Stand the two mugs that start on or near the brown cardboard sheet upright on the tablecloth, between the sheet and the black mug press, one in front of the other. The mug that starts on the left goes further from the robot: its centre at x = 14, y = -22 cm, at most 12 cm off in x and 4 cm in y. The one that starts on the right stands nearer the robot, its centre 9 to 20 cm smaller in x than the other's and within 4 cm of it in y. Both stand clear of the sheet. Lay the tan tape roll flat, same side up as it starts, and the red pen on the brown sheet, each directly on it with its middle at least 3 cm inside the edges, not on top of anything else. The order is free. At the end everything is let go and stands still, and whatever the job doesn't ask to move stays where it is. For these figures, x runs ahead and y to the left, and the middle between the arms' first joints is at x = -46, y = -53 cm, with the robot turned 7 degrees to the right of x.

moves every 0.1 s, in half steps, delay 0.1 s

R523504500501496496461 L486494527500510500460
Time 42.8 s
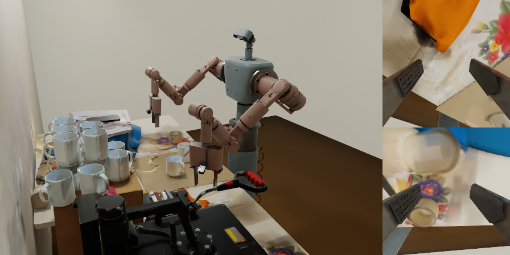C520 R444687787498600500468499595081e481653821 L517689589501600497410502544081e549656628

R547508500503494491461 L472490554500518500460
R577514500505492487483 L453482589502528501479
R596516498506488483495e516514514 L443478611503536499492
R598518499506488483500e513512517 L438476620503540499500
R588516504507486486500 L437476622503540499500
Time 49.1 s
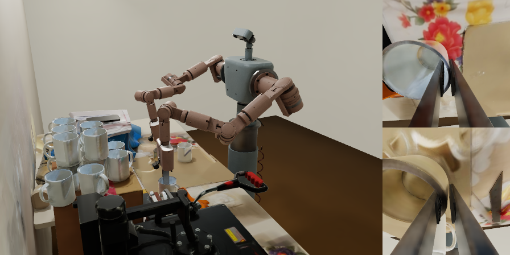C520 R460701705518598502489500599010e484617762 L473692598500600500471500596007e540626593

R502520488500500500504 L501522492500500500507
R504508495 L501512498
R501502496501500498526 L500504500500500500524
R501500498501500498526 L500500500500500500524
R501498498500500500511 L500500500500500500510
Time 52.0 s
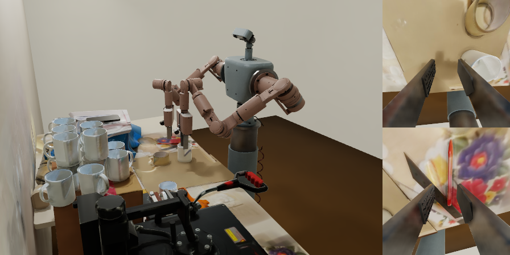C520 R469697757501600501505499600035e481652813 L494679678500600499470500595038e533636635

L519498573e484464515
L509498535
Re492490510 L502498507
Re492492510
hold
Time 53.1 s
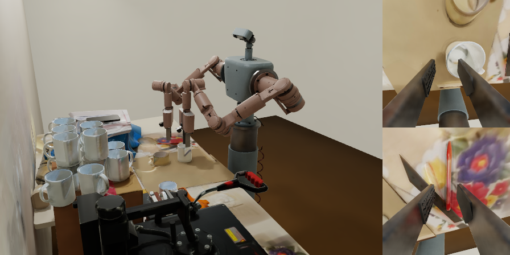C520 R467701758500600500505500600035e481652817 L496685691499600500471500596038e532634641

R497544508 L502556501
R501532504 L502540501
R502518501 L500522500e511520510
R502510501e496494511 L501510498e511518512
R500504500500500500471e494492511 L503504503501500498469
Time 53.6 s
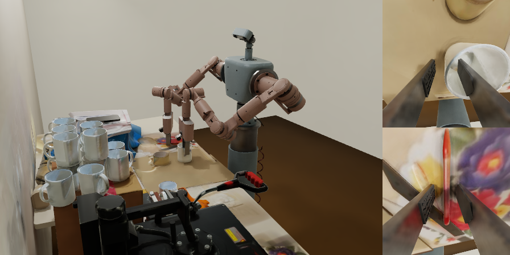C520 R467710759501600501506499600035e484655820 L495695692499600500471500596038e535639641

R499502502500500500471 L501502503501500498469
R500500500500500500489 L500500500500500500488
hold
hold
hold
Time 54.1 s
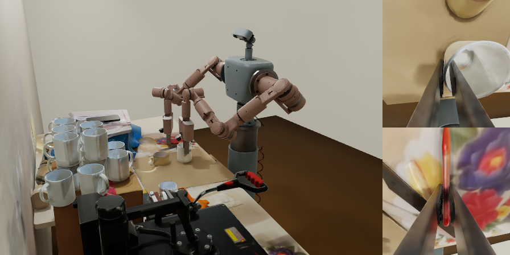C520 R467711759501600501505499600009e483654821 L495695692500600500471500596008e535640642

R500482500500500500491 L500484500500500500492
R500466500500500500491 L500466500500500500492
R498450499499500502492 L499450502500500500492
R498442499 L499440502
R498464499 L496462501
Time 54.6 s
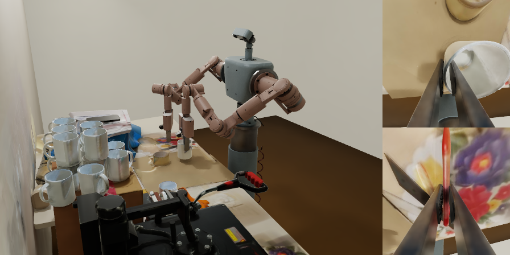C520 R467703760500600501506499600008e481652820 L496689692500600500471500596008e533637642

R499488497 L496486501
hold
hold
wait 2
R507500486500492500492 L504500470500502500492
R515500469500486500492 L507502439
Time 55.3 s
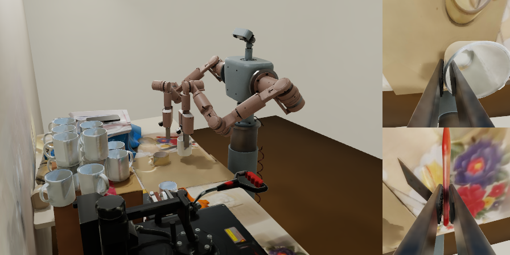C520 R467700759500600500505500600008e480650818 L496685691500600500471500596008e532634639

R525498447500476500492 L511504398500504500492
R532496433498468499492 L515504376500506500492
R538496422498464499492 L515504363500506500492e532536405
R540498419500464500492 L515504363500506500492e539536410
R541496415500462500492 L517506364500504500492
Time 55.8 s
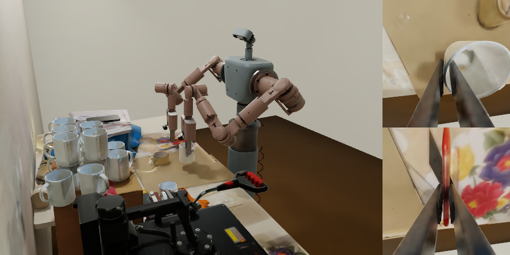C520 R475700745501600501480500598008e480649806 L499685664500600500478500597008e537640619

R544496414500462500492 L517506364
R543496415500462500492 L516504361498504499492
R541496415500462500492 L515504363498506499492
R541496415500462500492 L517502362500504500492e554502415
R543496415498462499492 L517502362500502500492e558500421
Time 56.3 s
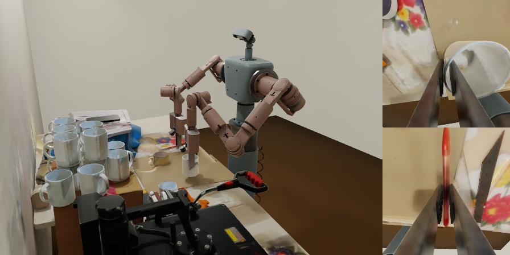C520 R485700724501600501447499585008e483644787 L503686629500600500484500599008e548642595

R538506422497466501492 L517504364500502500492
R535516432499468502492 L517504364498504499492
R526528452500480500492 L514520382
R518536466500492500492 L513538405500500500492
R509532482 L510546442
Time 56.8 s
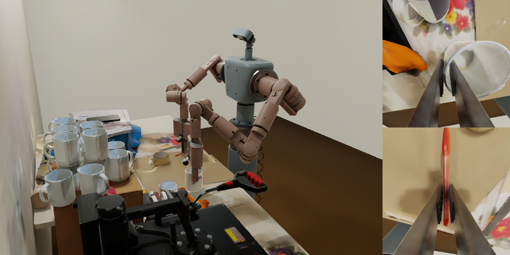C520 R492703707500600500428500569008e488641773 L506689598500600500488500599008e562640577

R508526490 L507544469e527522497
R503516497500500500506 L503528491500500500506e511518506
R501510498 L501512498
R500504500500500500519 L500504500500500500524
R500500500500500500519 L500502500500500500524
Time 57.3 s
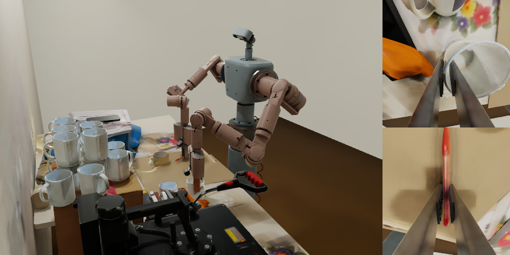C520 R493708705500600500427500569014e490642772 L507696592500600500488500599015e568643575

R500500500500500500508 L500500500500500500509
hold
hold
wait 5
R500478500500500500540 L500480500
R500458500500500500540 L500460500
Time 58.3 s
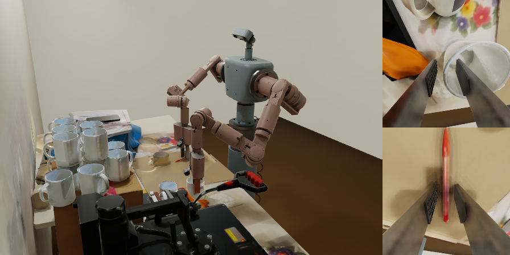C520 R493708705500600501427500569039e490642772 L507696592500600500488500599031e567643575

R501430498500500500530 L497434501500500500540
R498408499500500500515 L497420501500500500540
R497400497498500499505 L496424499499502502526
R499402497 L498434499499502502511
R499416497 L497462501
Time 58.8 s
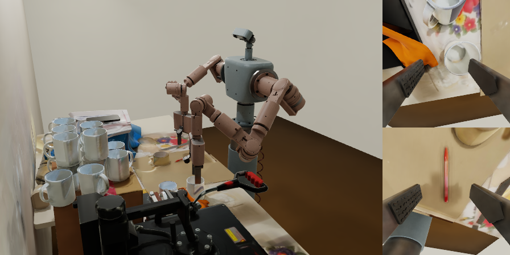C520 R493688705501600501428500569081e487634769 L507680592500600500488500599079e562636574

R499430497 L497486501
R499462497
R499488497
hold
hold
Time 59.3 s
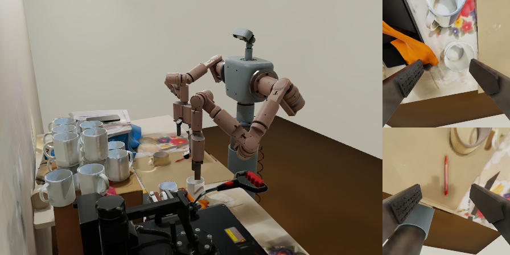C520 R493677705500600500427500569081e485627766 L507676592499600500488500599081e561634574

hold
hold
hold
hold
hold
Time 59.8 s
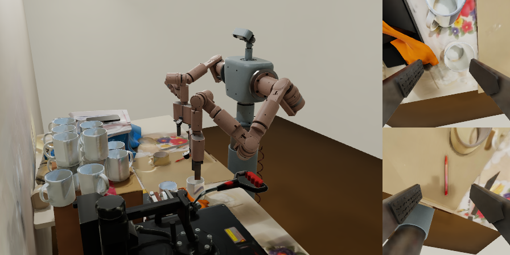C520 R493677705500600500427500569081e485627766 L507676592499600500488500599081e561634574

hold
hold
hold
hold
hold
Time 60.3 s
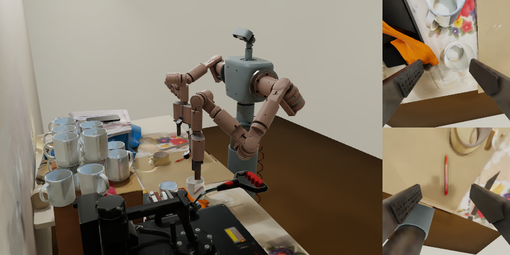C520 R493677705500600500427500569081e485627766 L507676592499600500488500599081e561634574

done
